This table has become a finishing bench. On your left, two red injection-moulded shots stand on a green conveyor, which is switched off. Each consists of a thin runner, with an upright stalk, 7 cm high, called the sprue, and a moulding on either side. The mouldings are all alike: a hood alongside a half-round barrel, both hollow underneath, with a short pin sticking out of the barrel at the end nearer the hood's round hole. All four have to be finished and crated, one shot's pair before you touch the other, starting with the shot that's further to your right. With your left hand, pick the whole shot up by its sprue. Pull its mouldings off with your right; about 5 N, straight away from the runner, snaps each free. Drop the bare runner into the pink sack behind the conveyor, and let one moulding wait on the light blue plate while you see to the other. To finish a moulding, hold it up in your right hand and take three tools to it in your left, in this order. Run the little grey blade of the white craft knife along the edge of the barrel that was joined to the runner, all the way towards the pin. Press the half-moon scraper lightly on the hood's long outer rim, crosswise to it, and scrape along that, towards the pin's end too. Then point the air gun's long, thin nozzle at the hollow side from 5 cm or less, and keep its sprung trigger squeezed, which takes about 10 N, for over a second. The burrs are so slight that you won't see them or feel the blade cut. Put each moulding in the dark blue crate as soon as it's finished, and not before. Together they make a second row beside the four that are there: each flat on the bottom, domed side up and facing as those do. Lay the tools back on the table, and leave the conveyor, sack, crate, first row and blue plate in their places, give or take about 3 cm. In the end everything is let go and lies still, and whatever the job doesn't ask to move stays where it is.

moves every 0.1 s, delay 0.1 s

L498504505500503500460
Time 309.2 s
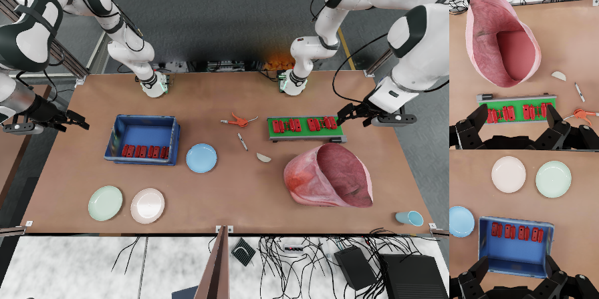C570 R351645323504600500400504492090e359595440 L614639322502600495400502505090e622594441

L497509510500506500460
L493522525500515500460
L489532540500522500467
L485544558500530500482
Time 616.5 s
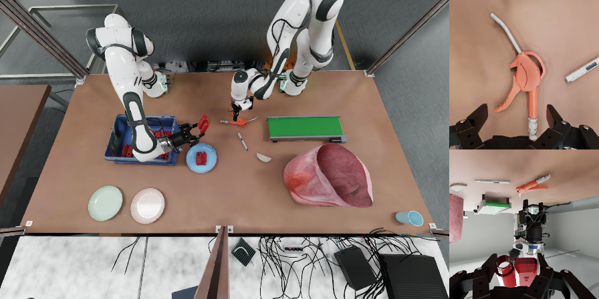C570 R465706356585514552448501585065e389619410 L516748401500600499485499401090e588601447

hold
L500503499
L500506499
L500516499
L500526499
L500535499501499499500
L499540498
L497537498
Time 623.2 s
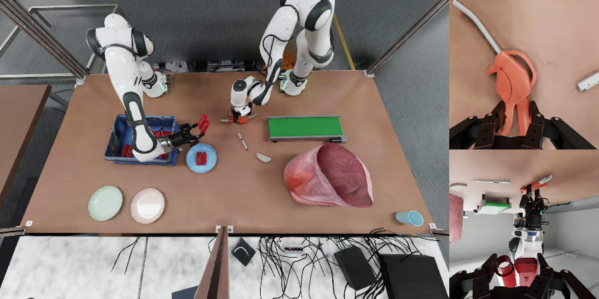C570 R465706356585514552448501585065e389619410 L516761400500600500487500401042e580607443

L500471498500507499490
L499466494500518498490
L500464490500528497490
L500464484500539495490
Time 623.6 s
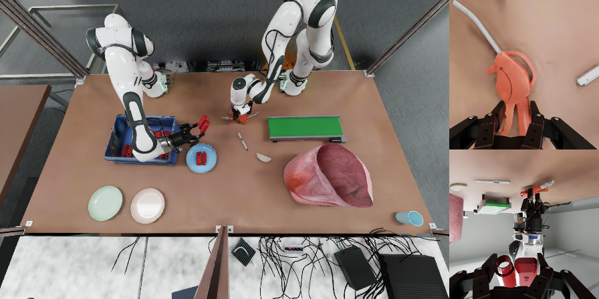C570 R465706356585514552448501585065e389619410 L517755402503600503472504404042e583605444

L499466479500547494490
L497469476500552493490
L496471475499554493490
L495474473497555492490
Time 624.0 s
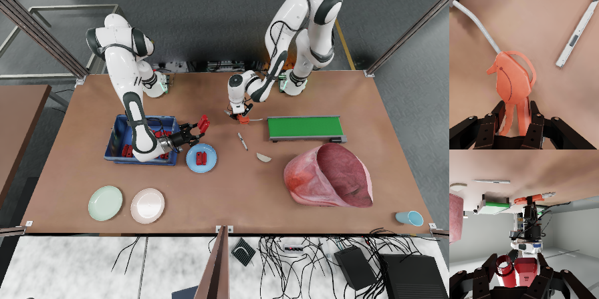C570 R465706356585514552448501585065e389619410 L518747398511599502429509431042e587603445

L496475472496556492490
L496476471495556492490
L496476470494556493490
L496476469493556494490
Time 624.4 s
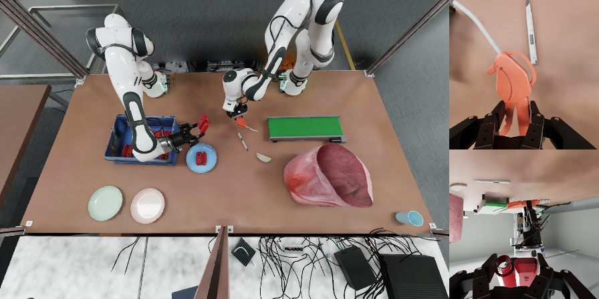C570 R465706356585514552448501585065e389619410 L519742392517598491403515482042e588602445

L497476469492556494490
L496476469490556496490
L496478470490557498490
L497480472490557500490
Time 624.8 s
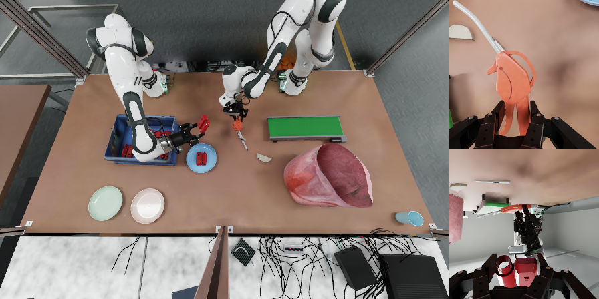C570 R465706356585514552448501585065e389619410 L518737384514596475410523538042e591600446

L498480473490557501490
L498480474490557503490
L498479474490557504490
L497479475490557505490
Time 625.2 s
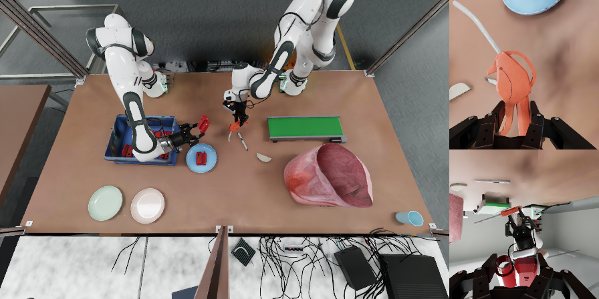C570 R465706356585514552448501585065e389619410 L518734376494593464447527580042e597598446

L496479475490557506490
L494481481492549506490
L493482484492539505490
L490485489494530505490
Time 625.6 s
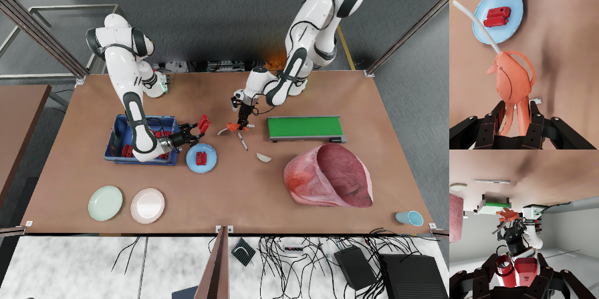C570 R465706356585514552448501585065e389619410 L519731370473590467493532594042e602597443

L488485492495525505490
L488486493496520505490
L487485490496518505490e519502480
L487485488496514506490
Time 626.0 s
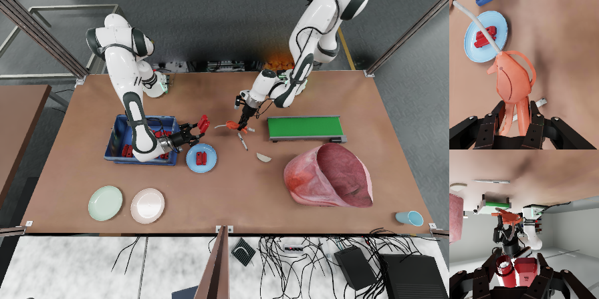C570 R465706356585514552448501585065e389619410 L518729369464589473515534593042e606597440

L481483483497516507490
L475484482498512507490
L470483482499509507490
L469484483500504507490
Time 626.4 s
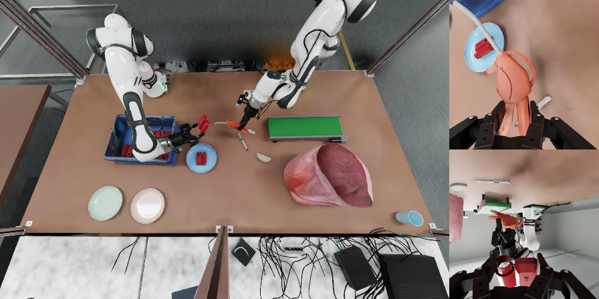C570 R465706356585514552448501585065e389619410 L518726367460588475527538589042e611597437

L470486486501502506490
L475489489501501505490
L479491490501500504490
L482492490501500504490
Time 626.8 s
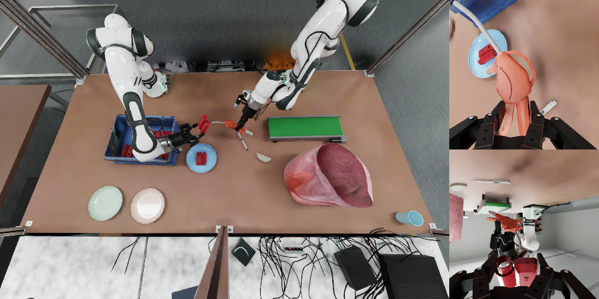C570 R465706356585514552448501585065e389619410 L514724366458587475528538588042e612598435

L482492490501500504490
L482492491501500505490
L482492491501500505490
L485494492501500504490
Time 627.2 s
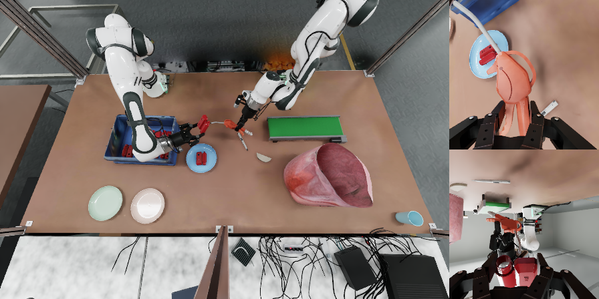C570 R465706356585514552448501585065e389619410 L513723365457587475527538588042e612598434

L489497494501500503490
L495499497
hold
hold
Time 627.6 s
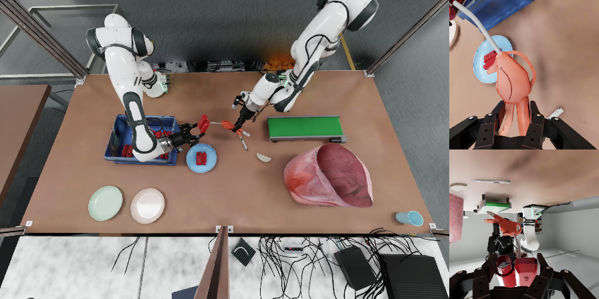C570 R465706356585514552448501585065e389619410 L510722363455586477526538589042e612599431

L502499501
L502498500
L502499500
L503499500
L503499500
L502499500
L502499500
L502499500
L502499500
L502499500
L502499500
L502499501
L502499501
L502499500
L502499501
L502499501
L502499501
hold
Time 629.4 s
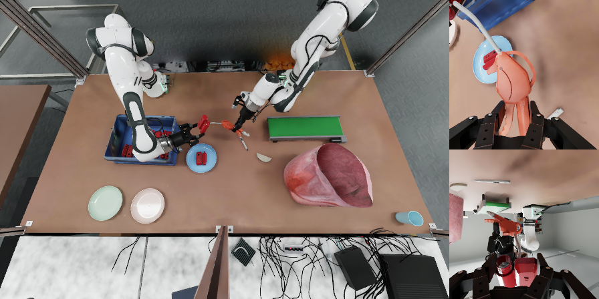C570 R465706356585514552448501585065e389619410 L510722363455586477526538589042e612599431

hold
hold
hold
hold
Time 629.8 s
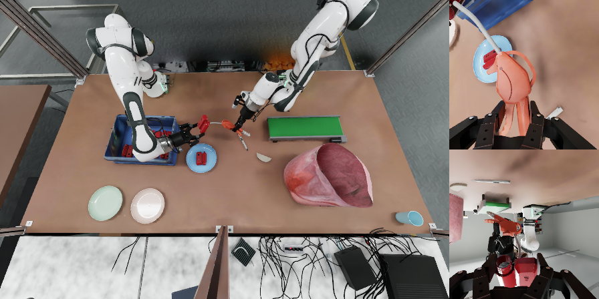C570 R465706356585514552448501585065e389619410 L510722363455586476527538588042e612599432

hold
L500501501
L501502502
R499499500 L505506505501497500490
R497499500500501501490 L507508508501495500490
R485497500503508507490 L509511510502489498490
R485497500503508507490 L506507511501486498490
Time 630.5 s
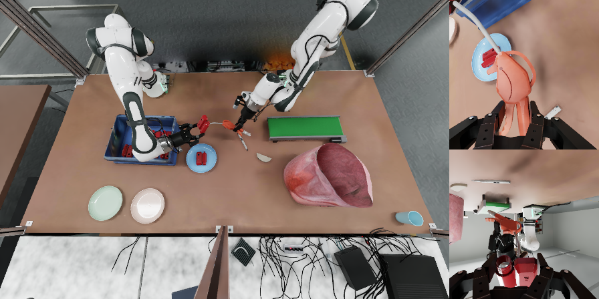C570 R464706355585514551449500586065e388618411 L513725365456586476523537590042e610599434

R476492502506513512490 L504505512501483497490
R483489503505511509490 L502499512501483498490
R465487507509521518490 L502501514502478497490
R471488509507517515490 L506504512503475496490
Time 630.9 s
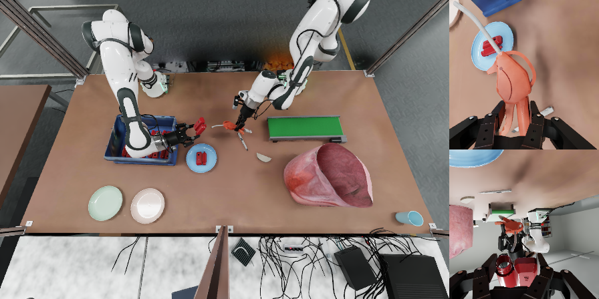C570 R457707353589521541460489591065e385613416 L512726368461587470506535593042e604597440

R454486514511525522490 L510510512505466494490
R464486516508518516490 L509509507504471494490
R449489521512525523490 L507510507505462493490
R436491525515532529490 L509513508506453493490
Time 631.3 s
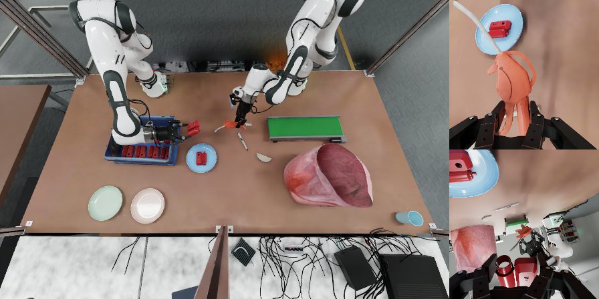C570 R447706353591534525482476596065e378603428 L514727372473590466479529593042e602596445

R423493529518539535490 L509515510508445493490
R420487534518541534490 L506515513509441494490
R443481532511530522490 L502514508507459495490
R443483530510531523490 L501518508507458497490
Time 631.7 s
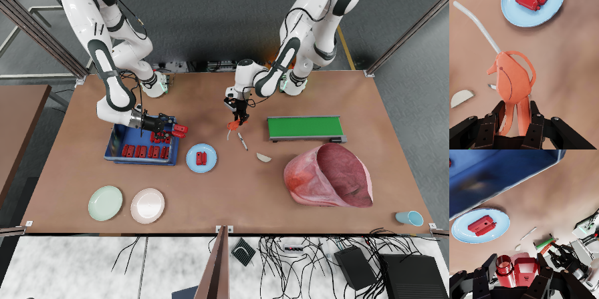C570 R423708358576565500534460585065e359593451 L517728378498594466430522568042e600596447

R433492526512534528490 L501524509509452498490
R418499523516540536490e490504582 L501528513510444499490
R409499522517545541490e513506580 L498529515511440500490
R401500523517549544490e535506573 L496529516510439502490
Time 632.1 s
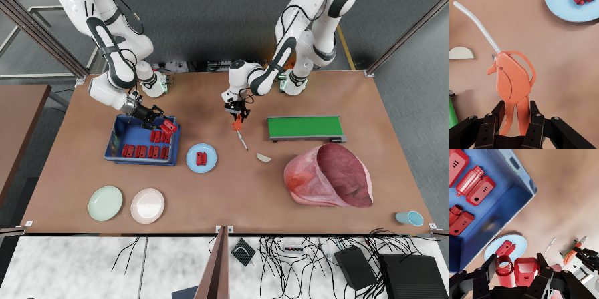C570 R406708366555583494567461563065e352592470 L518731383509597478404514523042e596598446

R394502524517552547490e571508562 L496529517509439503490
R389506527517550546490e610515548 L498529517508439504490
R385511530517548545490e642527529 L500528517507438504490
R385518531515540539490e633528511 L501528515505438505490
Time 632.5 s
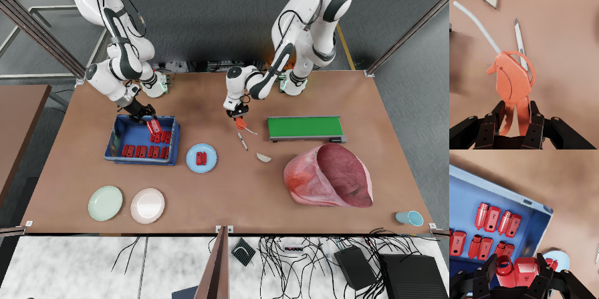C570 R387709370524597492594479528065e365593481 L517736389509599494409505459042e593600444

R383525533514534535490e616527495 L501529515503439506490
R397527530511526528490e594524487 L502531516502445506490
R415526527508519520490e570520483 L503532517501451505490
R445516520504511512490 L504532517501464502490
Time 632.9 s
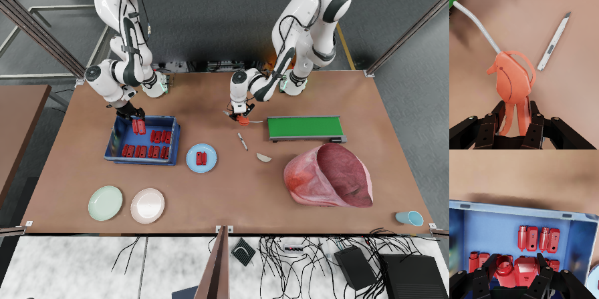C570 R360717376497600501600503502065e386597481 L516741393501600499448500414042e593600444

R475504511501505506490 L503532517501475501490
R492495502498501504490e531516506 L502533514501487499490
R497492499497499504490e535518508 L502535511501494498490
R495492499498499504490 L502539508501497497490
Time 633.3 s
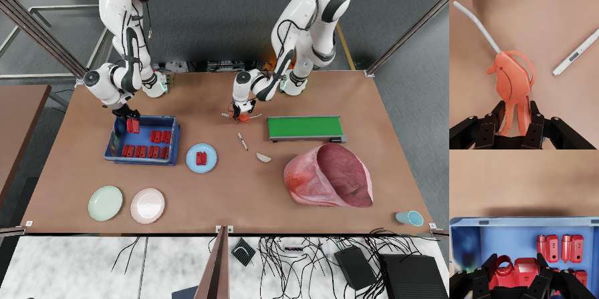C570 R356720379496600503600504497065e393599478 L517746397498600499467498406042e591601444

R492491501499499505490 L501541506501499497490
R493492501499499504490e534520505 L501541504501499497490
R497494500e532519503 L501539503501500497490
R497497499 L502534502501500497490
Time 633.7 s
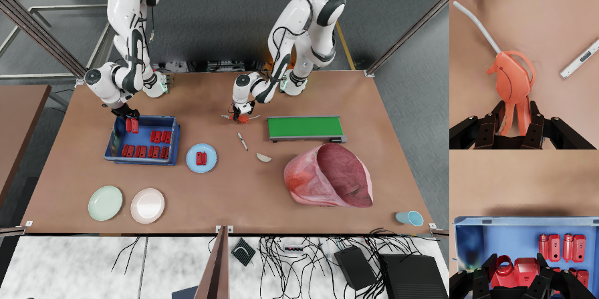C570 R354719379493600502600507498065e401603479 L517753399498600499468498405042e588603442

R498498499 L501529501501500497490
R501499498e516510497 L501524501501500497490
R504501498e514509495 L500520501501500497490
R502501498 L500518500
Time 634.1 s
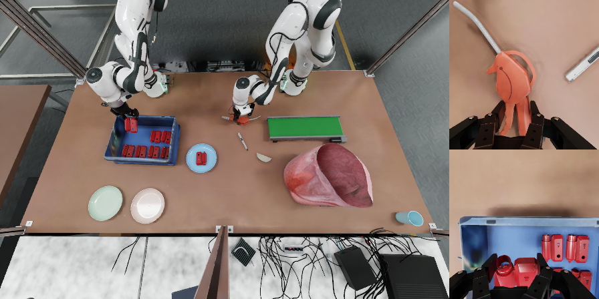C570 R354718380491600502600509498065e407607479 L517756399498600499468498405042e586604441

R501499497 L500517500
R502498497 L500517500
R503499498 L500517500
R502500499 L499515500
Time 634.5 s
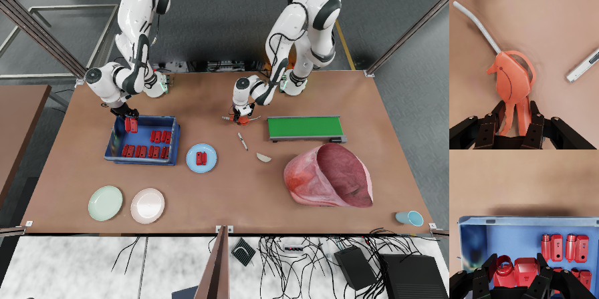C570 R354718379491600502600509498065e409608478 L518758399499600499468499405042e585605440

L498512500
L498506500
hold
hold
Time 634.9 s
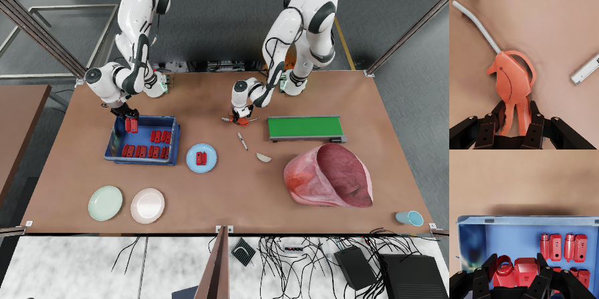C570 R354718379492600502600508498065e409608478 L516761399500600500468500405042e582607439

L503498500
L503498501
L503498501
L503498501
L503498501
L503498501
L503498501
L503498501
L503498501
L503498501
L503498501
L502498501
L501498501
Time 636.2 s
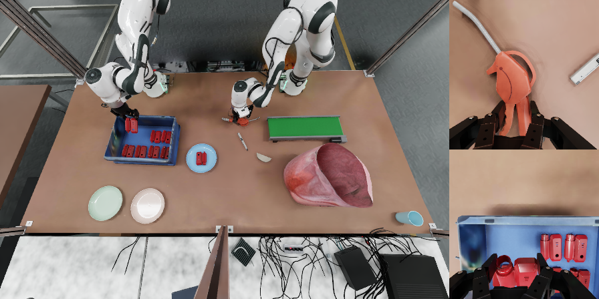C570 R354718379492600502600508498065e409608478 L517761399501600500468500405042e582607439

L501498500
hold
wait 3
L500499500500500501540
L500499500500500501540
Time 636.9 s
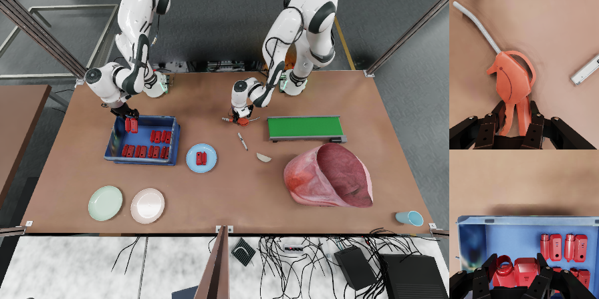C570 R354718379492600502600508498065e409608478 L517761399501600500468500405042e582607440

L500499500500500501540
L499500500500500501540
L499500500500500500528
L498501500500501500517
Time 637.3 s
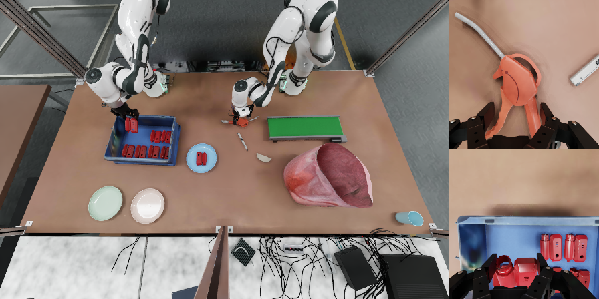C570 R354718379492600502600508498065e409608478 L517760399501600500468500405085e583607440

L499502501
L499503501
L500503500
L500503500
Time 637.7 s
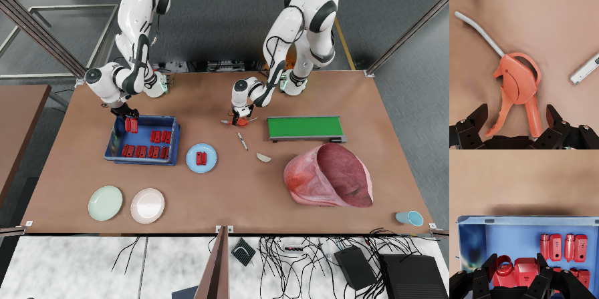C570 R354718379492600502600508498065e409608478 L517760399500600500468500405090e583607440

L500503499
L500503499
L500502499
L500502499
R500505500 L500499499
R501509500 L499496499
R501523500 L500483495500502500500
R501536500500501499490e500497478 L501470491500504500500
R500552500e494491465 L504456476500514500500
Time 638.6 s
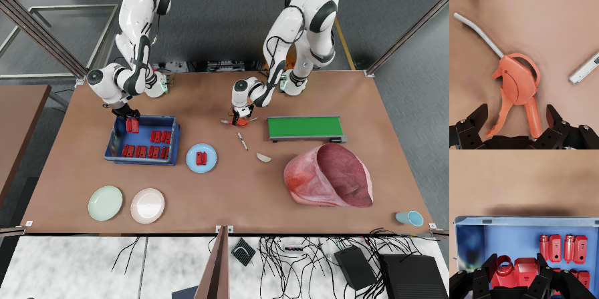C570 R355720379491600502600509498065e410608477 L517759398501600500466500406090e584606440

R500562500 L507445462500523500500
R501564499 L512451441500536500500
R506563498499500495490 L515462428500544500500
R511554496499500493490 L515483425500545500465
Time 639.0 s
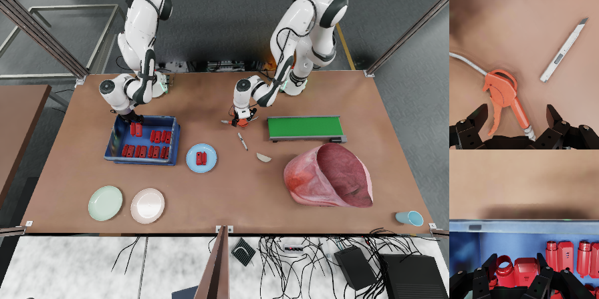C570 R352736380487599503599513497065e411609466 L520747386500600499442500419090e590603439

R513545495498500492490e462481447 L512500428501543500465
R515534493498500492490e471488458 L504513445501533499465
R513525491498499494490 L497521460501524499481
R512519488497499496490 L491519478501513499500
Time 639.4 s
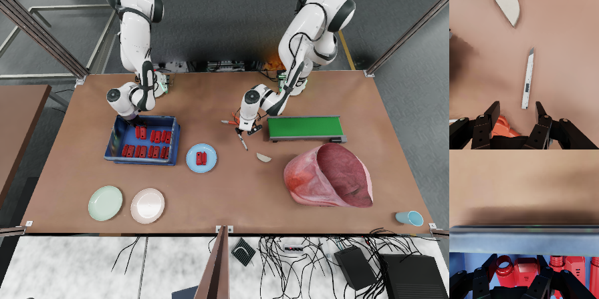C570 R352750382490599505599510497065e405605452 L528743365499600499414499449056e594604433

R514516487497499496490 L488513490501507499500
R515515488496499496490 L488507495501503500500
R516514487496499496490e486497481 L490502496
R517512487496499495490e488497484 L492501496
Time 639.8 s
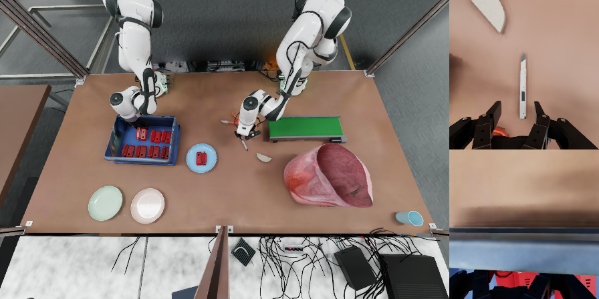C570 R351757383489599505599511496065e405607444 L527747362500600499410500457054e592607429

R517510486496499495490 L493501496
R515506486496498496490 L494502497
R513503485496498497490 L495503499
R512500486496498498490 L497503500
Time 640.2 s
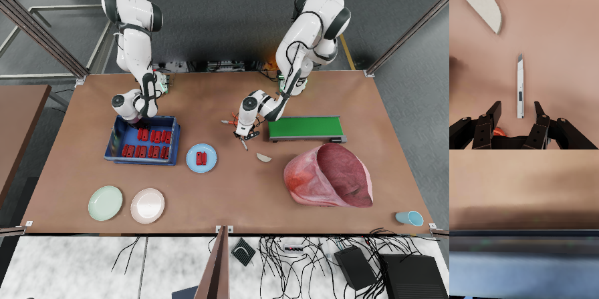C570 R352761383492600505600509496065e405608440 L525747361500600499410500457054e591608428

R512498486496498498490 L498502500
R512496486496499498490
R512496486496499498490
R512496486496499498490 L500499501
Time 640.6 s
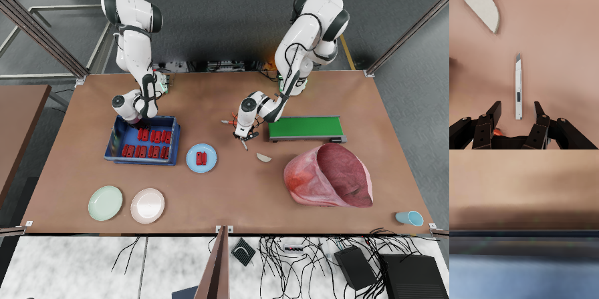C570 R352762383492600505600508496065e404609439 L525748361500600500410500457054e590609428

R512496486496499498490 L500499502
R511496487497499498490 L501499502
R508496491497500498490 L501499502
R505497495 L501499502
